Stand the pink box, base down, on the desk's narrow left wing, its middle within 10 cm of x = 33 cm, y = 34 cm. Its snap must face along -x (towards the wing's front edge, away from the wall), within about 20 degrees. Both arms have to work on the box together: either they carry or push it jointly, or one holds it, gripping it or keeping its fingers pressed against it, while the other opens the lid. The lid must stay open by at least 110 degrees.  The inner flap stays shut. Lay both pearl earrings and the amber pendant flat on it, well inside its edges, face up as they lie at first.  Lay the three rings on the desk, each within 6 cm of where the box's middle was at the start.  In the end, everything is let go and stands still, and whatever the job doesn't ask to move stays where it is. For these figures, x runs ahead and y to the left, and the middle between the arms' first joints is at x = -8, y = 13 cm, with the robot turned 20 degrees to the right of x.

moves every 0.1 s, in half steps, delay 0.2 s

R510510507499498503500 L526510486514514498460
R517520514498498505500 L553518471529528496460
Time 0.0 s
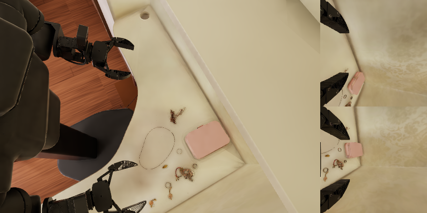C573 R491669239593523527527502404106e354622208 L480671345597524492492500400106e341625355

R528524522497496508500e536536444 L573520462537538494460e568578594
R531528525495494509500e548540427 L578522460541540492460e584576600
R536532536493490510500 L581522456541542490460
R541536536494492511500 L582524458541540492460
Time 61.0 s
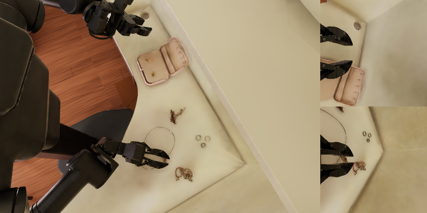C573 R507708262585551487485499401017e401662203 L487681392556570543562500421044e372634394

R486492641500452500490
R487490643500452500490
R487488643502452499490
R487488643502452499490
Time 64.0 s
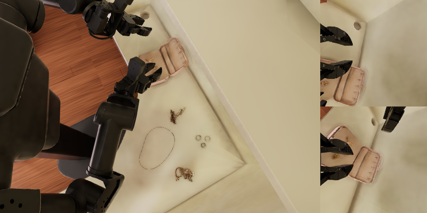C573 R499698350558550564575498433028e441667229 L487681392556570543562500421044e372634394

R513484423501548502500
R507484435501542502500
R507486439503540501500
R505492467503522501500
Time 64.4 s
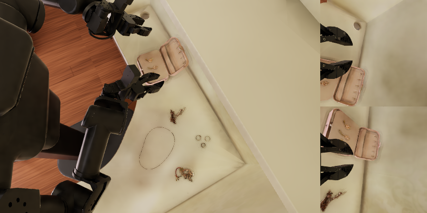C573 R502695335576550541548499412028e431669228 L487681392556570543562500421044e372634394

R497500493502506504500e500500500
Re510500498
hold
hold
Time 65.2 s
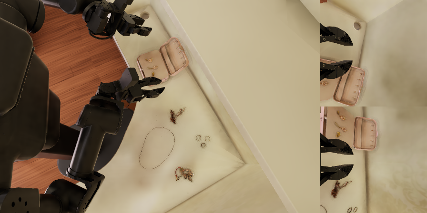C573 R503694330580550534539500408028e428670228 L487681392556570543562500421044e372634394

hold
hold
hold
hold
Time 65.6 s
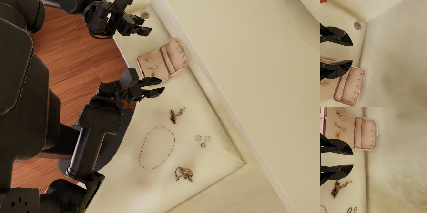C573 R503694330580550534539500408028e428670228 L487681392556570543562500421044e372634394

hold
hold
hold
hold
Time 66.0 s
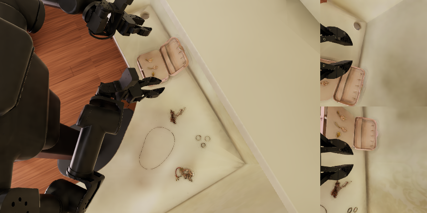C573 R503694330579550534539500408028e428670228 L487681392556570543562500421044e372634394

done
